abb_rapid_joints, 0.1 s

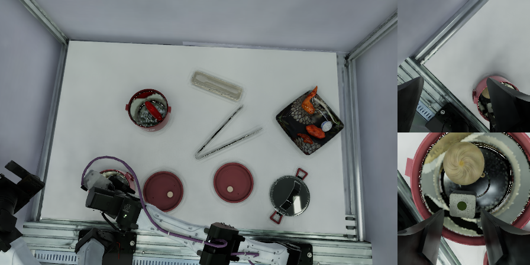R joints 74 149 137 -45 -1 18, 149 282 62, 15 54 -83, 85 -49 -17, 53. L joints 46 61 72 -62 0 0, 170 488 256, 44 46 -77, 72 -69 0, 89. Camera 197 -1 1009, 21 1 -98, 6 -100 0
T_ROB_R: MoveAbsJ [74.2,148.5,136.8,-44.6,-0.7,17.8], vmax, fine, tool0;
T_ROB_R: g_MoveTo 53.4;
T_ROB_L: MoveAbsJ [45.9,61.0,72.0,-62.1,-0.1,-0.1], vmax, fine, tool0;
T_ROB_L: g_MoveTo 89.4;

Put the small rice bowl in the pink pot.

T_ROB_R: MoveAbsJ [74.4,148.4,138.1,-44.1,1.1,18.6], vmax, fine, tool0;
T_ROB_R: g_MoveTo 54.1;
T_ROB_L: g_MoveTo 90.4;
